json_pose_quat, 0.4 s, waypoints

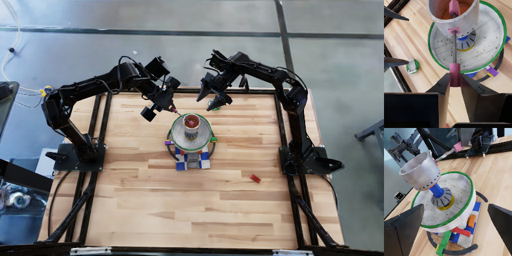R 182 -44 198, -64 66 -39, 77 48 -42, 79. L 142 86 228, -11 -55 -83, -74 60 -31, 13. Camera -314 6 1024, 42 0 -91, 1 -100 1
{"right": {"position": [0.182, -0.044, 0.198], "rotation": [0.543, -0.500, -0.668, -0.090], "gripper": 0.079}, "left": {"position": [0.142, 0.086, 0.228], "rotation": [0.166, 0.374, -0.879, 0.245], "gripper": 0.013}}

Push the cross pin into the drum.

{"right": {"rotation": [0.543, -0.501, -0.668, -0.089], "gripper": 0.080}, "left": {"position": [0.135, 0.079, 0.227], "rotation": [0.167, 0.374, -0.879, 0.245], "gripper": 0.000}}
